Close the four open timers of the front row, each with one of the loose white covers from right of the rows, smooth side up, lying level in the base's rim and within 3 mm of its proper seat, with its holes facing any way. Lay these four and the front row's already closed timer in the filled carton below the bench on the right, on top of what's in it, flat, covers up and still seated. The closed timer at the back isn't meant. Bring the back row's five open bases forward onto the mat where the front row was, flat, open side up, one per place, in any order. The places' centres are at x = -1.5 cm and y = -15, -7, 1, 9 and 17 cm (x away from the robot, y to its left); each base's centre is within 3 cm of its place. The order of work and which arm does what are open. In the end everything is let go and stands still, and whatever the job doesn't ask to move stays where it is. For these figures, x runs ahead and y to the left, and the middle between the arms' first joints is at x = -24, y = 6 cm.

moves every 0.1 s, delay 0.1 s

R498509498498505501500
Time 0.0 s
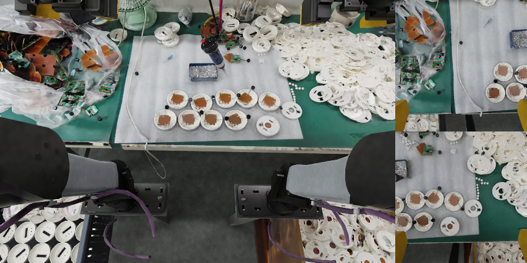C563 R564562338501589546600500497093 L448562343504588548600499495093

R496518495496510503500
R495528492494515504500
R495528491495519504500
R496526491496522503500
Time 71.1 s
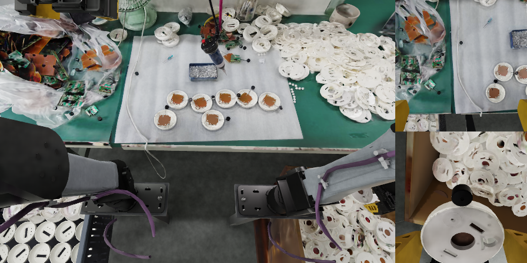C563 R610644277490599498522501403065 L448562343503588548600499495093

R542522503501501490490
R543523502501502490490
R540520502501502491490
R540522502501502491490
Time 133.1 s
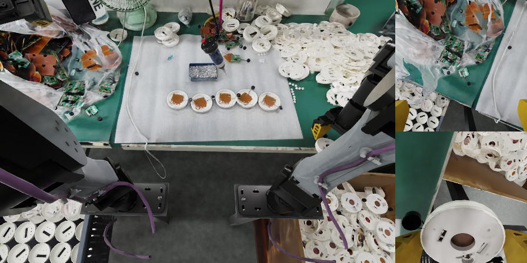C563 R587627298487591461540469414064 L418562333483588545593499537093

R508488455472490511490
R508489456472491511490
R507493462481494515490
R505494467491498518490
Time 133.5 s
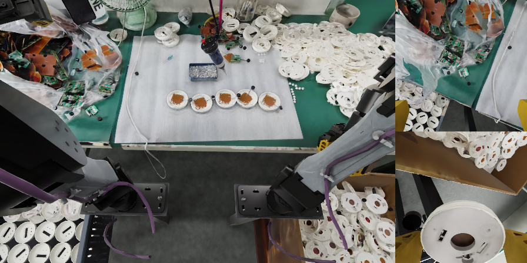C563 R590628286481577439549454426064 L418562333483588545593499537093

R504496475501502521490
R502499480506504524490
R500507485509504520490
R498514489512505516490
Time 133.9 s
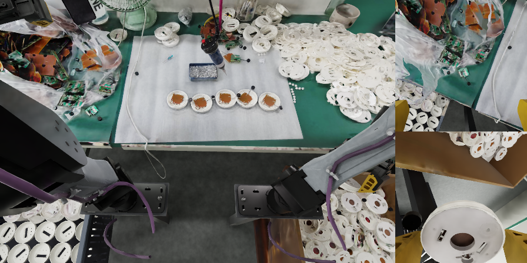C563 R593631278465574443551464422064 L418562333483588545593499537093

R498524496515506504490
R500533500517507496490
R499539504517507490490
R503540508518508486490
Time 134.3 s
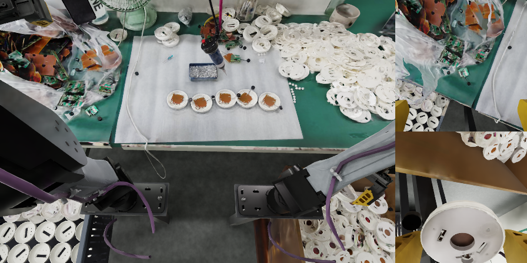C563 R592641275460579454546474415064 L418562333483588545593499537093

R508539511519508483490
R512537512519508482490
R515535513519508481490
R517533514518508480490
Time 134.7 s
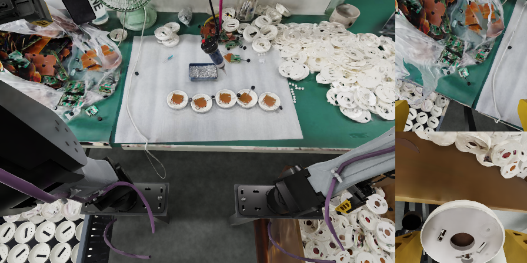C563 R591654274467589467536479409064 L418562333483588545593499537093

R518532514518508481490
R518531514517507481490
R518530513517507482490
R516531513516506484490
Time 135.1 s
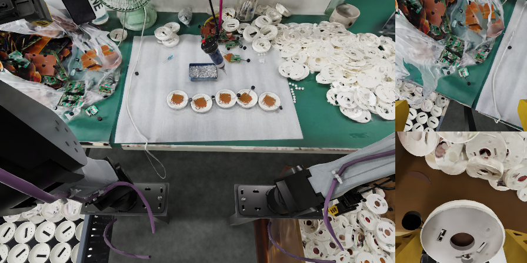C563 R593664275481596480525485404064 L418562333483588545593499537093

R514530512516506485490
R514528512515505485490
R512528512514504485490
R512529512513503486490
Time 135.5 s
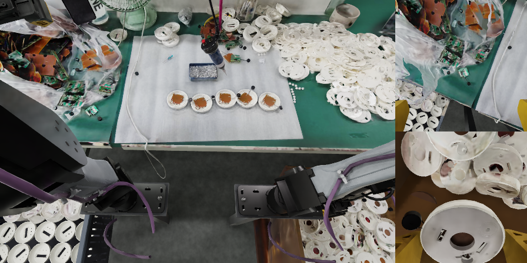C563 R593673275489599490517492402064 L418562333483588545593499537093

R513519511511502488490
R513516511509501490490
R512514510507500491490
R506515509506499494490
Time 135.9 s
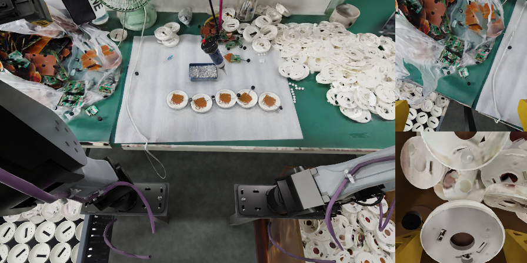C563 R593680275496600494515495401064 L418562333483588545593499537093

R503513508506499496490
R505510508506499496490
R505507508505499496490
R503506507505499497490
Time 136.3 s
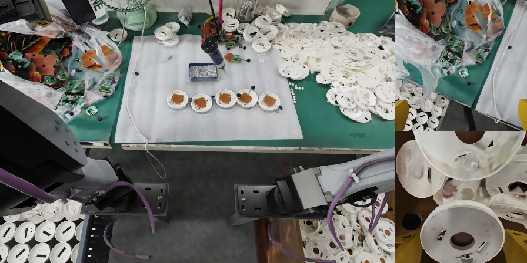C563 R592685275497600495515495401064 L418562333483588545593499537093

R503505507505500497490
R501506507505499498490
R499507506505499498490
R500504507505499498490
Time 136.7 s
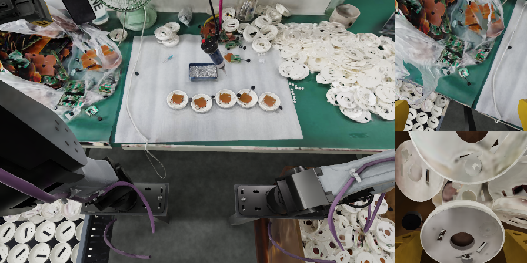C563 R592687275498600495515495401064 L418562333483588545593499537093

R501501507505500498490
R502500507505500499490
R502500507504500499490
R502500507504500499490
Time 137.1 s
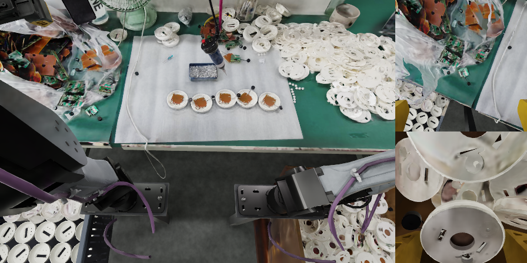C563 R592687275499600496515496401064 L418562333483588545593499537093

R502500507505500499490
R502500507504500499490
R501500507504500499490
R501500506504499500490
R501500505504500500490
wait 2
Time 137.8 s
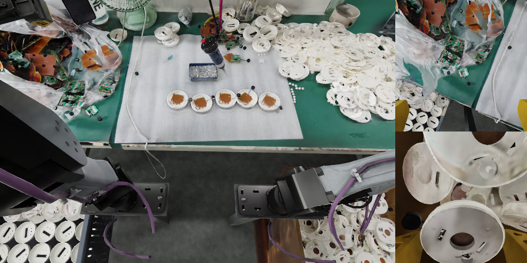C563 R592688278500600501515501401064 L418562333483588545593499537093

R500500497
R500500497
R500500497
R500500497
R500500497
R500500498
hold
R499500498
R499500498498500500530
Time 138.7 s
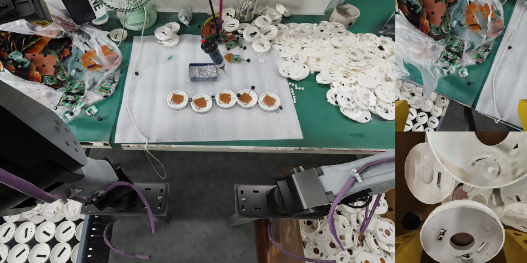C563 R592688278500600501515501401064 L418562333483588545593499537093

R500500498499500500530
R500500498499500500521
hold
hold
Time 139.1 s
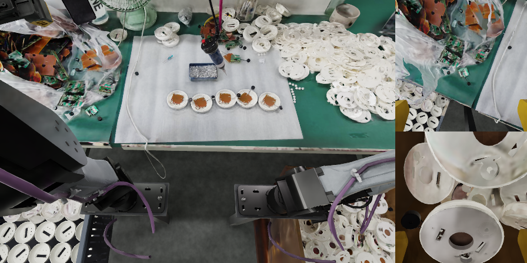C563 R593688278500600501515501401092 L418562333483588545593499537093

hold
R499490500
R499480500
R499468500
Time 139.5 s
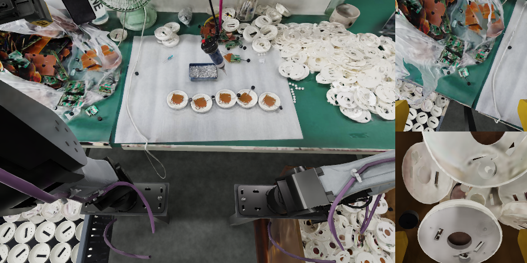C563 R592686277499600500515500401092 L418562333483588545593499537093

R500459501
R498458501
R492459500499499502500
R488461500499498503500
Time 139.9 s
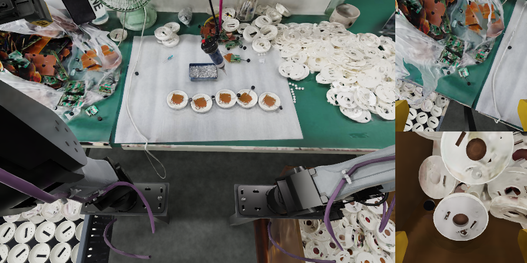C563 R596673278505600501515500401092 L418562333483588545593499537093

R485461501499498504500
R485461501500498504500
R487460502500497503500
R486460502500497503500
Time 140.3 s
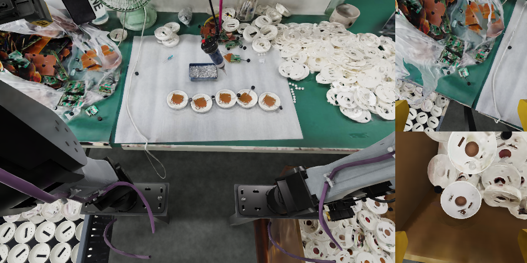C563 R595661278506600501516500401092 L418562333483588545593499537093

R487460503500497504500
R489458504500497503500
R493456505500497502500
R495452506501496501500
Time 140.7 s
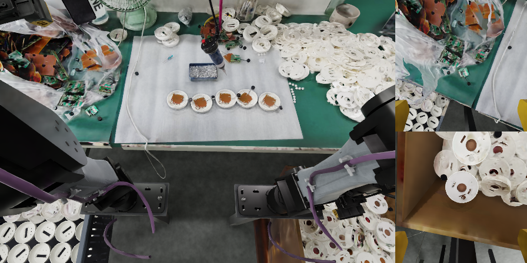C563 R593649278507600501518500402092 L418562333483588545593499537093

R494451505501497501500
R493447507501497501500
R492445509501496501500
R490445519501496501500
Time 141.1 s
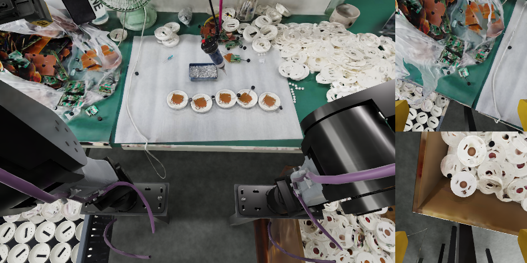C563 R594634280509600502521500402092 L418562333483588545593499537093

R487447528501497500500
R484460536
R484472538501502500500
R484484539501504499500
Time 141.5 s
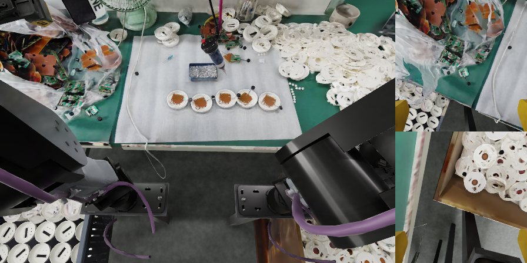C563 R591621291509600504531500405092 L418562333483588545593499537093

R487490541501505498500
R493493529502507497500
R492494528502507496500
R488493531503507495500
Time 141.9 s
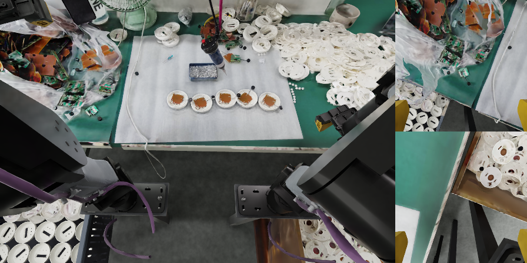C563 R586621300509600502531499405092 L418562333483588545593499537093

R478494535504504495500
R474494534505505494500
R471493527506506494500
R468494522506507494500
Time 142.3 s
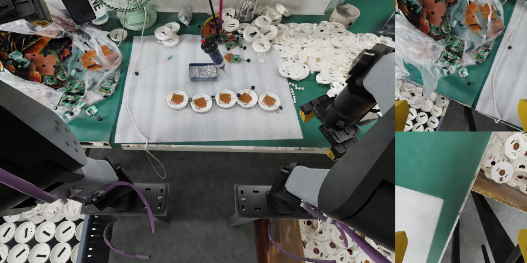C563 R575621309511599501536497407092 L418562333483588545593499537093

R466495515506507494500
R465496509506507495500
R464497504505507496500
R464499500503508496500
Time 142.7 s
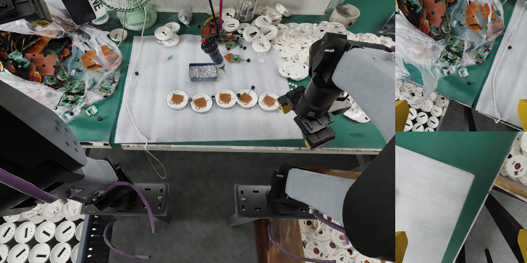C563 R563620315515599505538499408092 L418562333483588545593499537093

R464499499502507496500
R464500497502507497500
R464501497502508497500
R463501498501508496500
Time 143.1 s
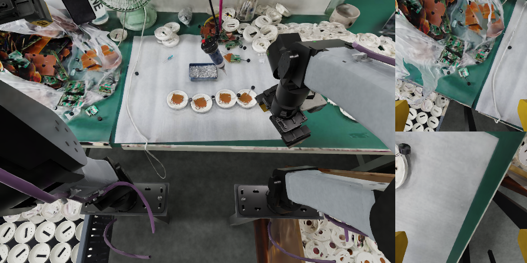C563 R549621315517598508540500408092 L418562333483588545593499537093

R461499500502507496500
R460496503503507496500
R470493506505507498500
R470493506504507498500
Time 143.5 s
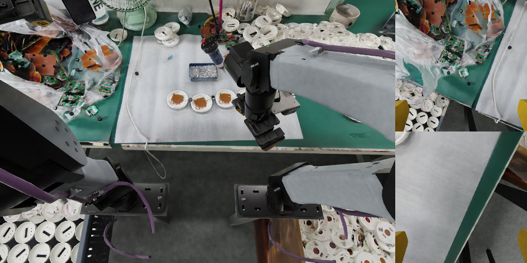C563 R536623315520598507542498409092 L418562333483588545593499537093

R467494505504506498500
R462494505504504497500
R459495507504504497500
R460495509504505497500
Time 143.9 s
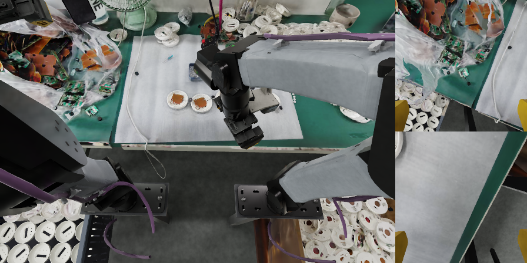C563 R524623316522597508541498409092 L418562333483588545593499537093

R459495511503504497500
R472495507503504497500
R474495509502503497500
R473494512502503496500
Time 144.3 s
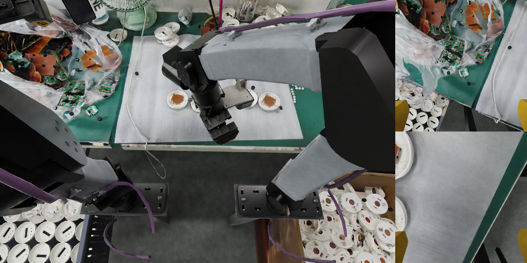C563 R513623320524597510541499409092 L418562333483588545593499537093

R468495515502502496500
R467496518502501496500
R469496520501500496500
R477495517501500496500
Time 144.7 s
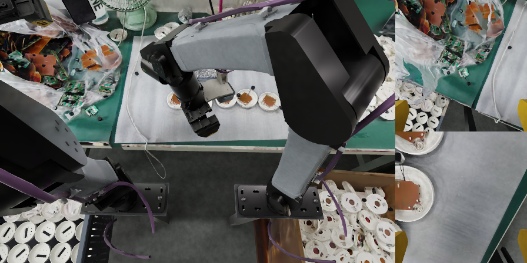C563 R501624327525596511541500409092 L418562333483588545593499537093

R479495520501500495500
R480495522501499494500
R484495518501499495500
R486496519500499495500
